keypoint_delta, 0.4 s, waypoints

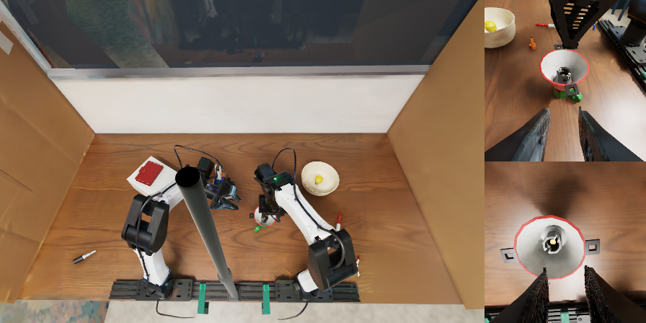R 99 862 344, 1 100 5, 100 -1 -4, 35. L -33 866 377, 84 49 -24, -22 -8 -97, 25. Camera 1017, -1 83 55, 100 1 0

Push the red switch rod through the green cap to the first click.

R606524455518498535507495522 L539409523473522484482514458
